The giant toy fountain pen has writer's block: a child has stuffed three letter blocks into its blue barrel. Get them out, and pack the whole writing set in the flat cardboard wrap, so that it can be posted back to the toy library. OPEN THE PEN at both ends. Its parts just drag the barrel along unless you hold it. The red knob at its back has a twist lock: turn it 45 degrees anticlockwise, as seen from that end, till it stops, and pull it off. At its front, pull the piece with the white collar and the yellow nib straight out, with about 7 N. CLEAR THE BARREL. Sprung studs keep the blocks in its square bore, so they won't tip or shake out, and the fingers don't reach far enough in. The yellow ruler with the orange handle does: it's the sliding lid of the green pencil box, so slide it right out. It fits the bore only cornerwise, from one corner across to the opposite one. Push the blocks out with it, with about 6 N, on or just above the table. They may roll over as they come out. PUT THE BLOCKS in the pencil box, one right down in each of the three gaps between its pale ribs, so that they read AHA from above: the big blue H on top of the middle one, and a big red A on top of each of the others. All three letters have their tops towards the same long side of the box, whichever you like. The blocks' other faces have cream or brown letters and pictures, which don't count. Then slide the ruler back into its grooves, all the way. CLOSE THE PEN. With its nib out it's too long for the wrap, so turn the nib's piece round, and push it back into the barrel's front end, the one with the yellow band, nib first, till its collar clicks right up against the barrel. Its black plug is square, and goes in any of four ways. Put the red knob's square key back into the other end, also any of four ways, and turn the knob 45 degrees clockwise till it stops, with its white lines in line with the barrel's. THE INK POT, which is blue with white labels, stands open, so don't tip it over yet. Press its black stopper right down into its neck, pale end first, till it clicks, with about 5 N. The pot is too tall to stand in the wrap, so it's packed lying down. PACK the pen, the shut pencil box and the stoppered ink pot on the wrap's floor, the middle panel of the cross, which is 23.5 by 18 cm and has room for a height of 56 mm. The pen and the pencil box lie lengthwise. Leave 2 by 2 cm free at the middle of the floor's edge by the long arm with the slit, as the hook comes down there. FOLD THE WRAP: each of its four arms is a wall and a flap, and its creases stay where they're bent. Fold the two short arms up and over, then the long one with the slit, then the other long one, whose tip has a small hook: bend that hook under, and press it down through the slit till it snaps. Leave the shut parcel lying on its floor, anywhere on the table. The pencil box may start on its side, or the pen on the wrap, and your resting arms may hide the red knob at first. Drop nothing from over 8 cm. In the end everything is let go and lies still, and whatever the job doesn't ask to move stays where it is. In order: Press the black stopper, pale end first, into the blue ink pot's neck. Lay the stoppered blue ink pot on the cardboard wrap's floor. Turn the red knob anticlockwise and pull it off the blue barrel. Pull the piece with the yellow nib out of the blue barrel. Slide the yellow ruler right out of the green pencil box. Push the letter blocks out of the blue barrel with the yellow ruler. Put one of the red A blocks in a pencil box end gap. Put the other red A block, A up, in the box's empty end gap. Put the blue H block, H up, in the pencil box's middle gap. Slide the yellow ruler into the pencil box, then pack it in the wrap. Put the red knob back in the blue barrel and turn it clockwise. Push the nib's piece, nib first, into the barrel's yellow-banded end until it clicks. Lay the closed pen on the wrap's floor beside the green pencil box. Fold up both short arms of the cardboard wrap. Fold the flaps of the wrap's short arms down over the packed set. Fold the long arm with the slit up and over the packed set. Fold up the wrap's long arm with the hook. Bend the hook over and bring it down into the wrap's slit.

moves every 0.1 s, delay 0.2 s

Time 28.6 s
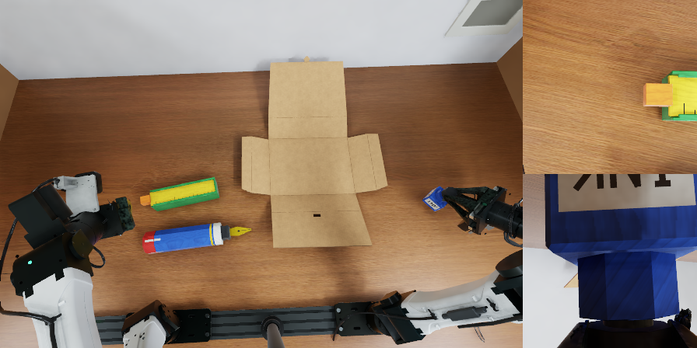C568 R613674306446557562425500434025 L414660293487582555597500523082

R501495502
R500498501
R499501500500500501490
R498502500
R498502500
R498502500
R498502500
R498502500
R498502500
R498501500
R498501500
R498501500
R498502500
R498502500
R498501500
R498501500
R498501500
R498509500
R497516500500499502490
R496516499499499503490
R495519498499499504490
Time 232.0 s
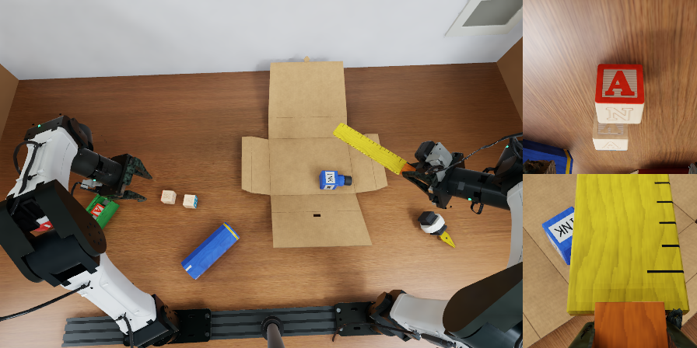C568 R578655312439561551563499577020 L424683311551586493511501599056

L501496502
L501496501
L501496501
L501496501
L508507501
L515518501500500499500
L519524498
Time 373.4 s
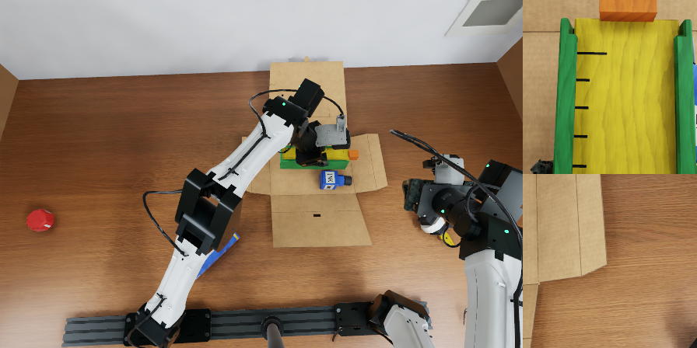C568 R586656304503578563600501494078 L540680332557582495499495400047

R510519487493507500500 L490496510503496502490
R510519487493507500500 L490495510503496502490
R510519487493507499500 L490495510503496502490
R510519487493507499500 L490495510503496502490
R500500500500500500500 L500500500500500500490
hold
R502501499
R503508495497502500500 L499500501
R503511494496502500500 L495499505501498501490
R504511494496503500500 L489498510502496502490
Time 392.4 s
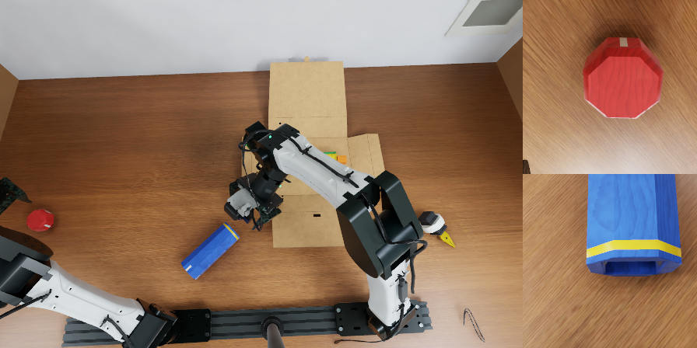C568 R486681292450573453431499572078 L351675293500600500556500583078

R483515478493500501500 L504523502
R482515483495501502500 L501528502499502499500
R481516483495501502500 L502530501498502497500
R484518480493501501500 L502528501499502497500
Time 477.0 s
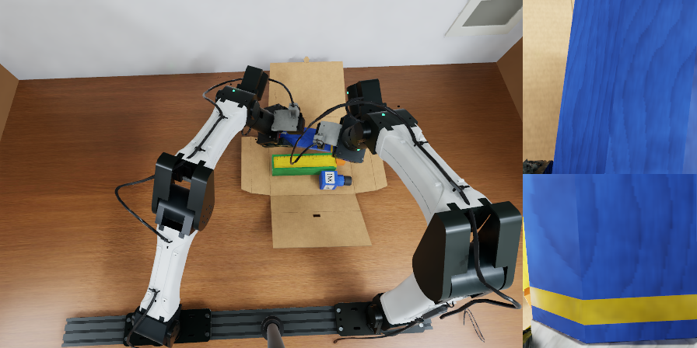C568 R551675339496593537525465590053 L520684350571570501485516403057

R495502498 L497488507483482497490
R494502498 L497489508484482497490
R494503497 L497489507483482497490
R494503497 L497489507483482497490
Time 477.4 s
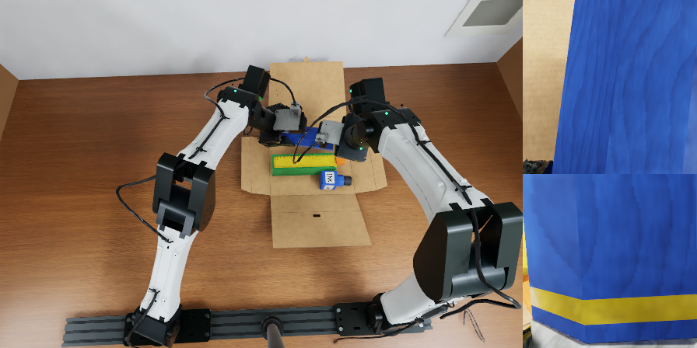C568 R552675340496593537524465590053 L521683350571570502486517402057

R494503498499501501533 L497489507483482497490
R494503497499501501533 L497489507483482497490
R494503497499501501525 L496490508486484498490
R498504496 L493493511495490500490
R499506493 L493495513500493502490
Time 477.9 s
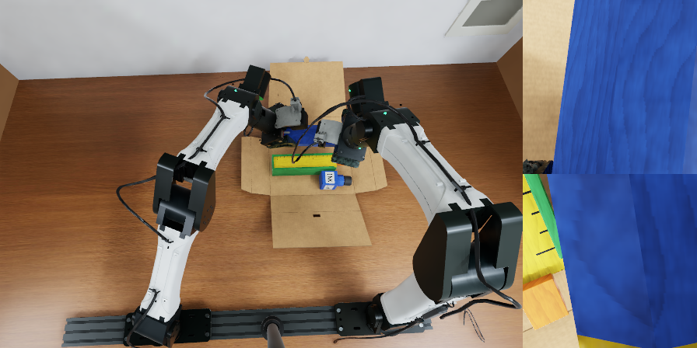C568 R551674341495592539525463590085 L522682348574568498496502400057

R498507492497501500500 L492496513502494502490
R498507492497500500500 L492496514503495503490
R498500489496500500500 L491497514503495503490
R499493485496500500500 L491496514504495503490
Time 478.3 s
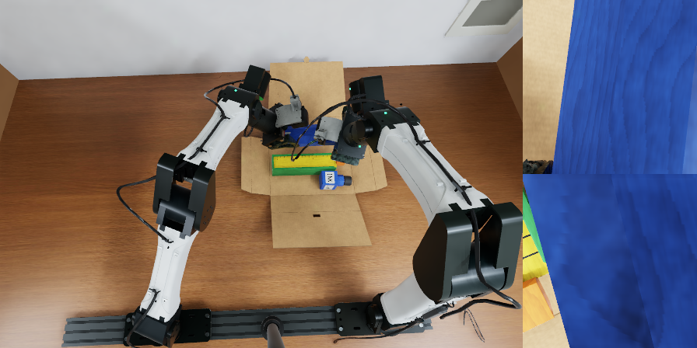C568 R551673342495591541525462589085 L523682348574567498498499400057

R499486483496500500500 L491497514504495503490
R498482482 L490499515504495504490
R497480482 L487501518505494506490
R496478483 L484504520505492508490
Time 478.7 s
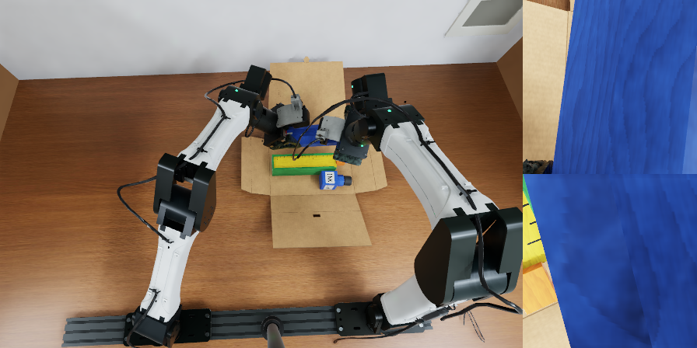C568 R552669340497592539525463589085 L525680346577563495496497400057

R495478483 L482507520505491509490
R493480485 L480511521504490511490
R492485488 L478513522504489512490
R492489490 L477515523504488514490
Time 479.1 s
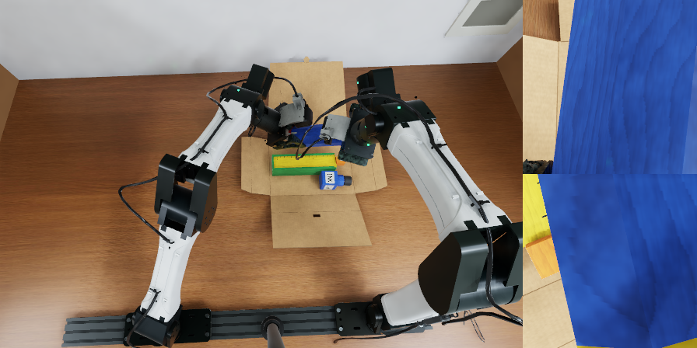C568 R554664337498593538526464590085 L527677345581558492492498400057

R492492491 L476516524504488515490
R492493491 L475516524504488515490
R492493491 L475516524504488515490
R492494491 L475517524504488515490
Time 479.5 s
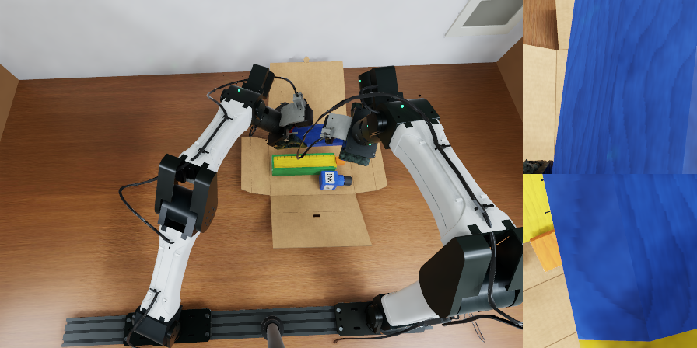C568 R554663337498592538526464590085 L528676345581558492491499400057

R492495491 L475518524504488515490
R492495491 L475518523504488515490
R492495491 L475518523504488515490
R492495491 L475518523504488515490
R492495491 L475518523504488515490
R491495491 L475518523504488515490
R492495491 L475518523504488515490
R492484487 L475518523504488515490
R493474483 L475518523504488515490
R495465481 L475518524503487515490
R498460481 L473519525503486516490
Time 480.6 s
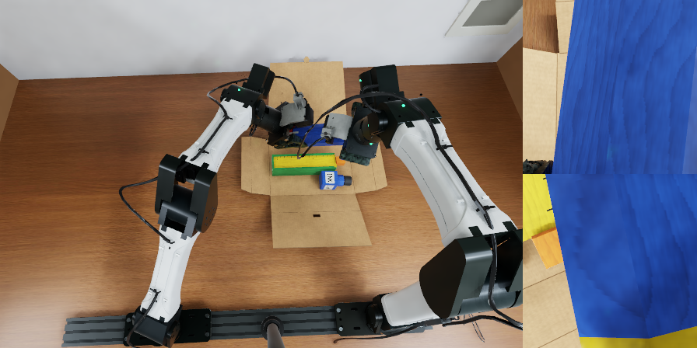C568 R554661335498593537526465590085 L529675345582557491490500401057

R508459486503501500500 L473517523504489514490
R521462492504503498500 L477512519505493510490
R524469495503503496500 L480509516506496508490
R526474497503504495500 L481508515507497507490
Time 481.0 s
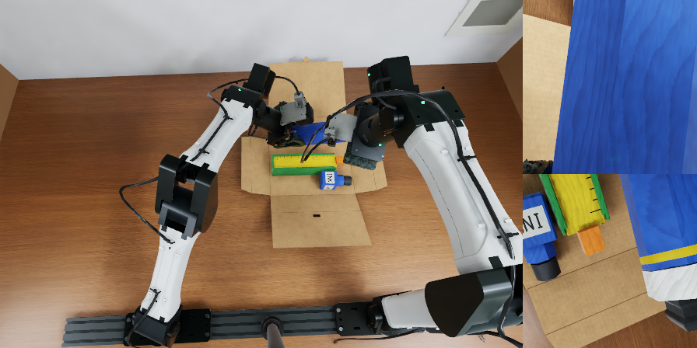C568 R550648327491594534524469592085 L526679348577564497499496400057

R522484500503503495500 L481508514507498507490
R519492502502503495500 L481509514507498507490
R517497502502504495500 L481509514507498507490
R516498503502504495500 L481509514507498507490
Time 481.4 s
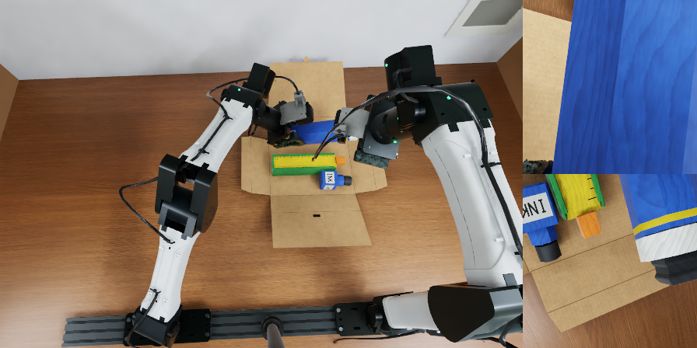C568 R553642326490593535524468592085 L526678348577564497500496400057

R516498503501504495500 L481509513507498507490
R516498503501504495500 L481509514507498507490
R517498503502504495500 L483508512506498506490
R517499503501505495500 L486507510506499506490
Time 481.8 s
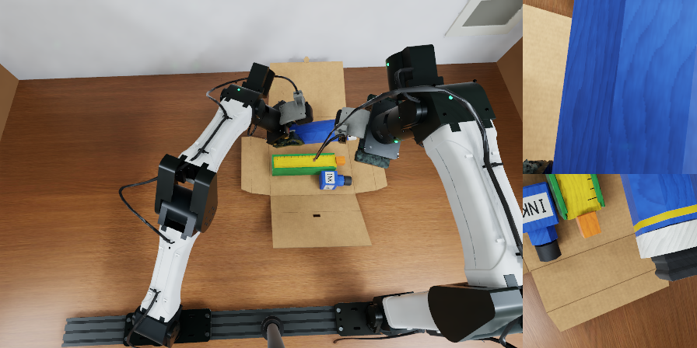C568 R553642326490593535523468592085 L525679349576565499502497400057

R517500502501505494500 L488507508506500505490
R517500503501505494500 L489506508506500505490
R517500503501505494500 L489506507505500505490
R517499503501505494500 L489506507505500505490
R517500503501505494500 L489506508506500505490
R517500503501505494500 L489506508506500505490
R517500503501505494500 L488506508505500505490
R517499503501505494500 L489506507505500505490
R517500503501505494500 L489506508506500505490
R516500503501505495500 L489507507505500505490
R515500502501504495500 L488507507505500505490
R515500502501504495500 L488507507505500505490
R514500502501504494500 L489507507505500505490
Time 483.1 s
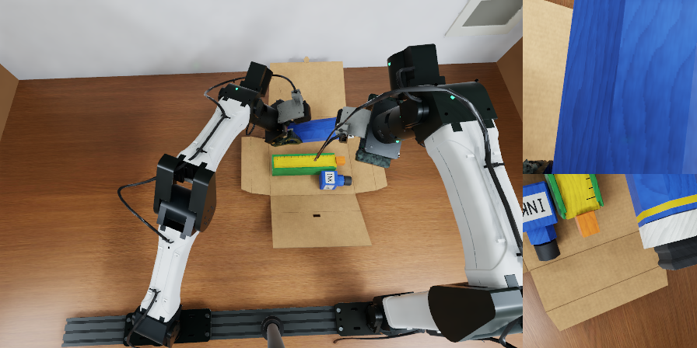C568 R553642326490593535524468592085 L524679349576565500502497400057

R514500502501504495500 L489507507505500505490
R515500502501504494500 L489507507505500505490
R514500502501504494500 L489507507505500505490
R514500502501504495500 L488507507505500505490
R514500502501504495500 L489506507505500504490
R514500502501504494500 L492505505503500503490
R514500502501504494500 L494504503502500503490
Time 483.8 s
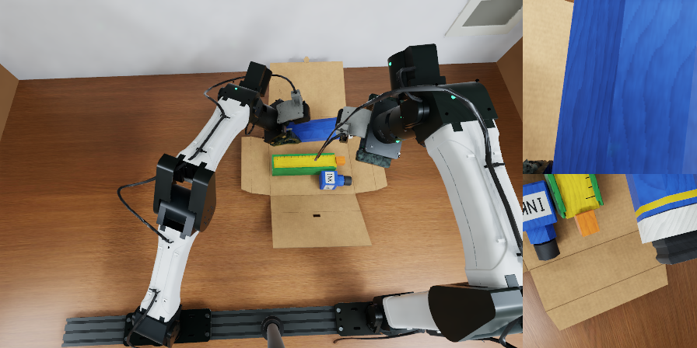C568 R553642326490593535524468592085 L523680351574567501502500400057

R514500502501504494500 L496503502
R514500502501504495500 L496503502
R514500502501504495500 L497503501
R513500502501504495500 L497503501
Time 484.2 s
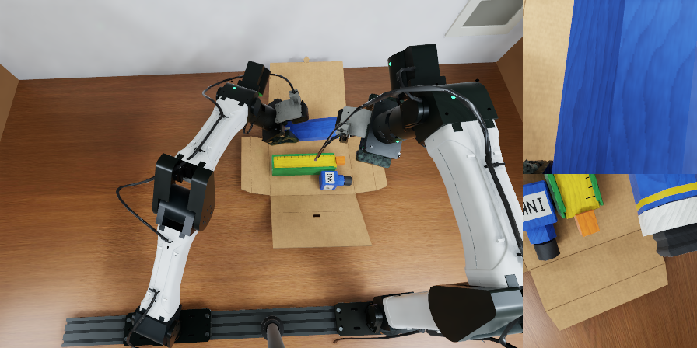C568 R554642326490593535524468592085 L522680351574568502502501400057

R512499502501503496500 L497503501
R511500502501503496500 L497503501
R510500502501503496500 L497503501
R510500502501503496500 L497503501
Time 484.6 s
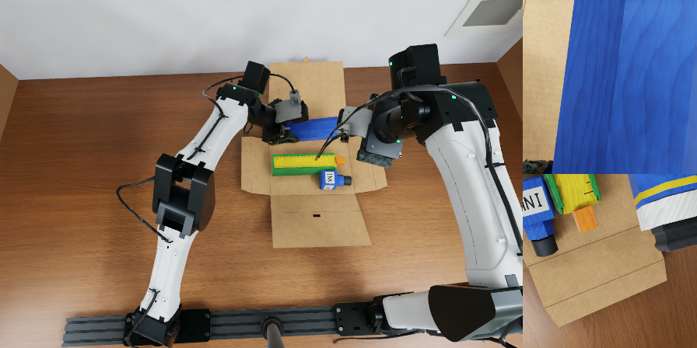C568 R554642326491593536524467591085 L522680351574568502502501400057

R510500502501503496500 L497503501
R510500502501503496500 L497503501
R510500501501503496500 L498502500
R510500501501503496500 L498501500
R509500501501503496500
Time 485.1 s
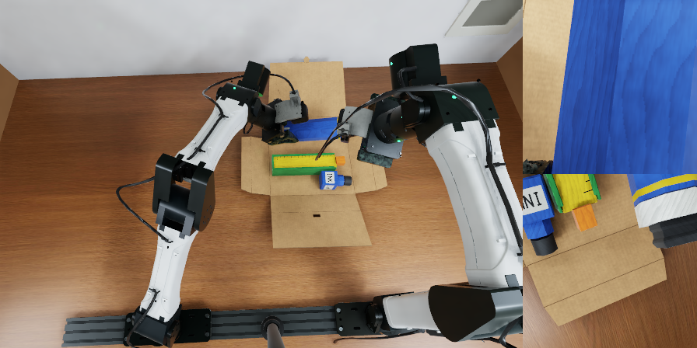C568 R554642326491593536524467591085 L522680351573569503502502400057

R509500502501503496500
R509500501501503497500
R509500501501503497500
R520507494502513501500
R531515487503523505500
R538521477502532508500
R534523474502534512500
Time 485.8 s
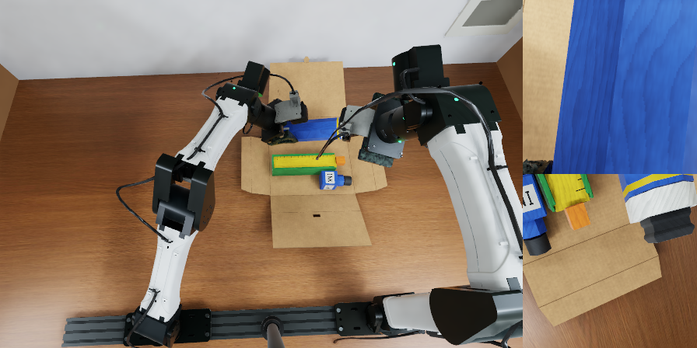C568 R558642326493591540531464588085 L522681351573569503502502400057

R530523475502535514500
R529523475502536515500
R528524475502536516500
R528525475502536516500
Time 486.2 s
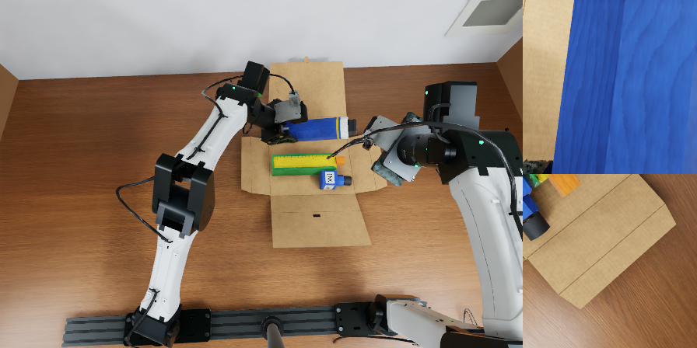C568 R569646318497587548562464570085 L521681351573569503502502400057

R528525474502536517500
R528525475502536517500
R527525475502536517500
R527525475503536517500
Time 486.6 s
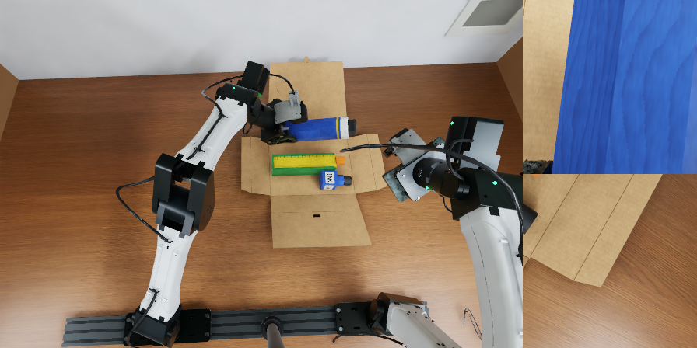C568 R578651311501584555587472541085 L521681351573569503502502400057

R527525475503535517495
R527525475503535517495
R523524478502531516500
R519522481501527514500
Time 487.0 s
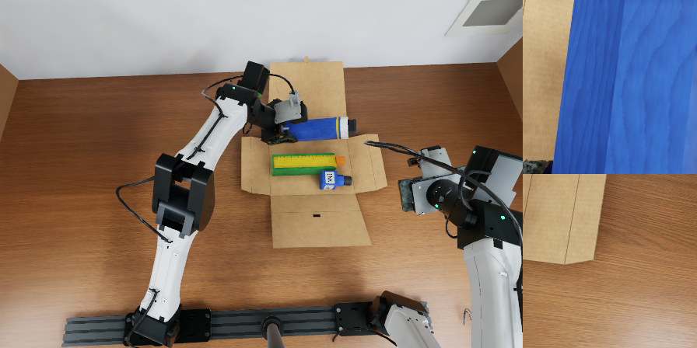C568 R586656304509580559598484507081 L521681351573569503502502400057

R510514489501517510500
R504508496500510506500
R501507498499505504500
R502508498498504503500
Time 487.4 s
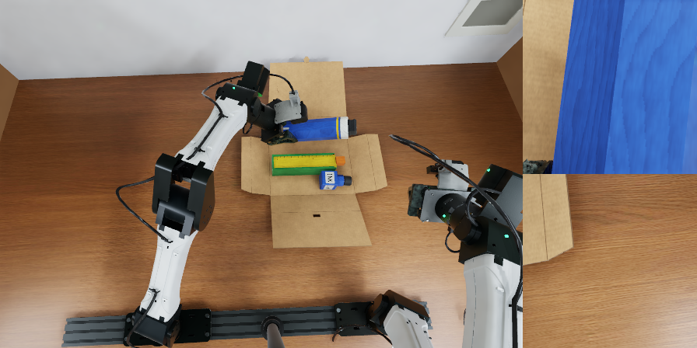C568 R590657300512579560599494488081 L521681351573569503502502400057

R502508498498503502500
R502508498498503501500
R503508498498503501500
R503508498498504501500
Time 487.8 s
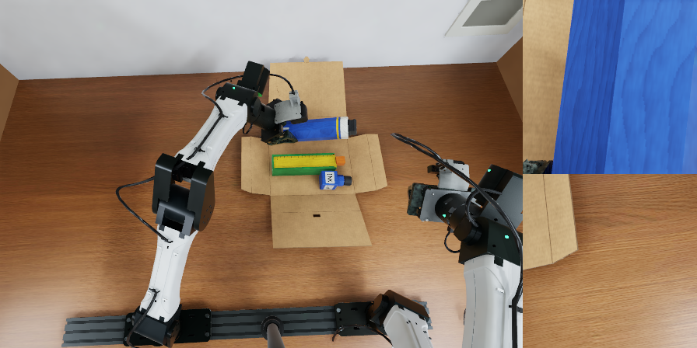C568 R590657300511579560599495487081 L521681351573569503502502400057

R503508498498503501500
R503508498498503501500
R503508498498503501500
R503508498498503501500
R503508498498503501500
R503508498498503501500
R503508498498503501500
R503508498498503501500 L501501500499499502490
R502508497498502501500 L501504499498496508490
R502508497497502500500 L500505500498493516490
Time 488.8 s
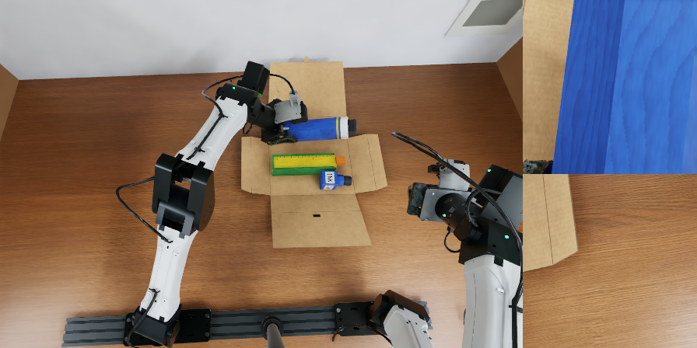C568 R590657301512579560599496486081 L521681351572569502502501400057

R502507497 L499504502499490522490
R502507497 L502505502500490523490
R502507498 L502510502501491519490
R502507498 L500513504501493513490
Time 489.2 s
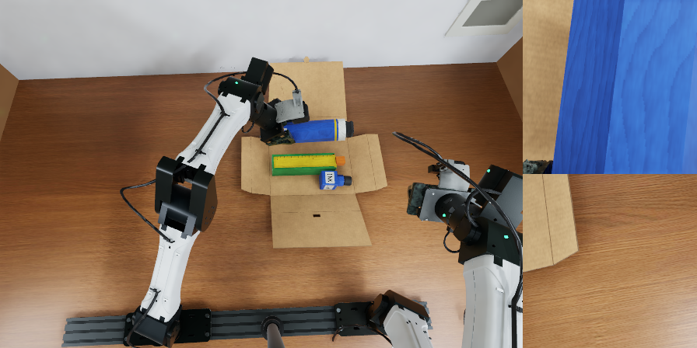C568 R590658300511579560599496486081 L520679349559581503508498400057

R502507497 L497512505501495508490
R502507497 L498509506501496505490
R502507498 L500507505501498504490
R502507498 L501507504500498503490
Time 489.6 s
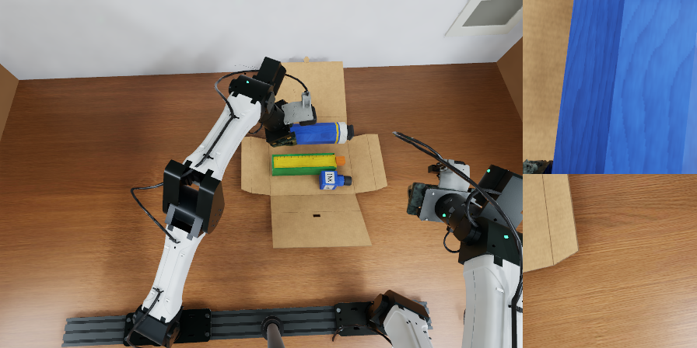C568 R590658300511579560599497486081 L519681349551586506512500401057

R502507498 L502506504
R502507497 L502507503
R502507497 L502506503
R502506498 L502506503
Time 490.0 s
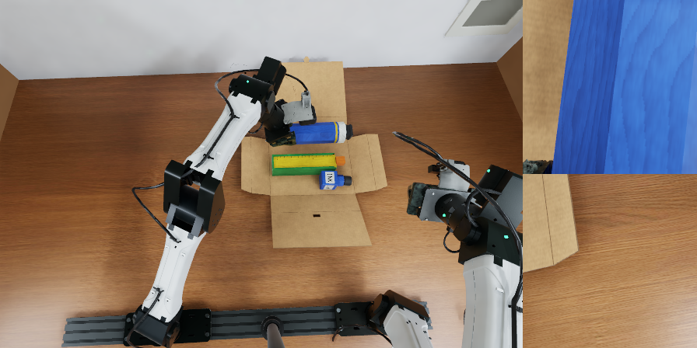C568 R590658300511579560599497486081 L519681349550586506513500401057

R502505498 L502506503
R502505498 L502507503
R502505498 L502506503
R502505498 L502506503
R502505498 L502506503
R502505498 L502506503
R502505498 L502506503
R501504498 L502506502
R501503499 L503504501
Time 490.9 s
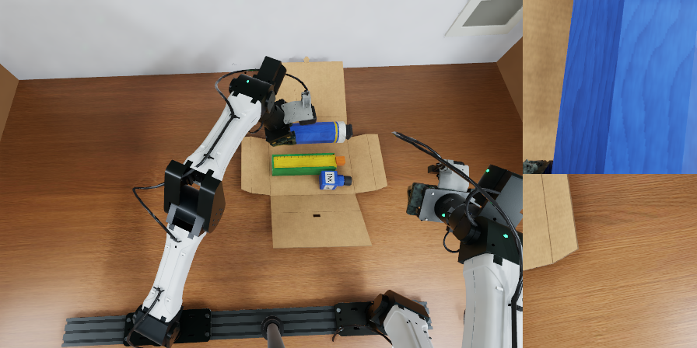C568 R590658300512580559599497485081 L519681350549587506514500401057

L503502501
L503501501
L503501500
L503501500
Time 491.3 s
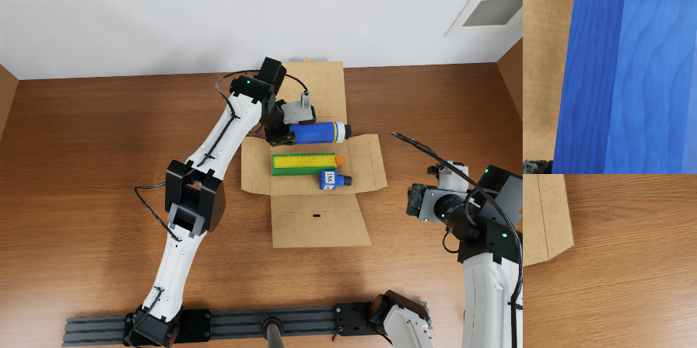C568 R590659300512580558599496485081 L519682350549587507514500401057

L503502499
L503502499
L503502499
L503502499
L503502499
L503502499
L504508499501500500490
L505514499502500500490
L504522496
L502520491
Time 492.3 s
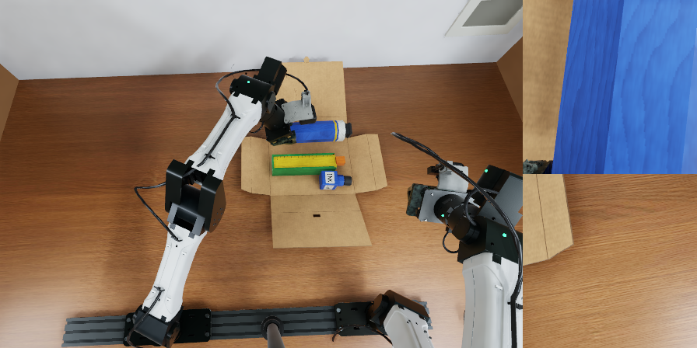C568 R590659300512581558599496485081 L520684352550586509514502401057

L502512493
L502507493
L502503495
L502500495
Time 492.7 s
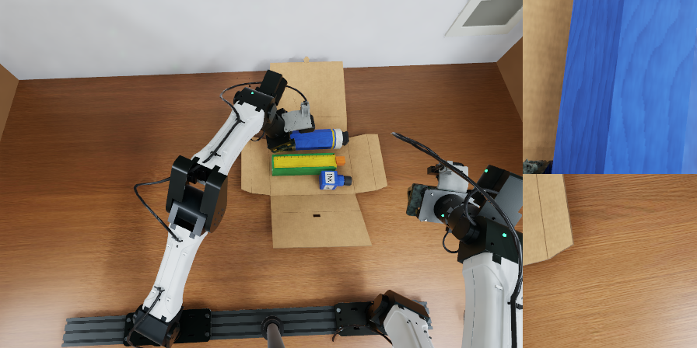C568 R590659300512581558599496485081 L520694350548587507514500401057

L501499495
L501503494500501501490
L501506494
L501508494
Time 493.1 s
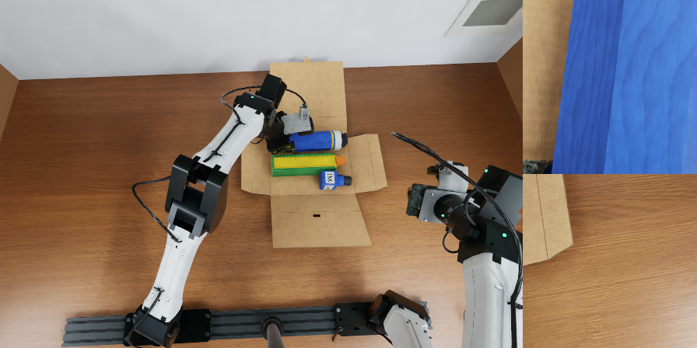C568 R590659300512581558599496485081 L520695350549587508515501401057

L501510493
L501508493
L500505494
L500505494
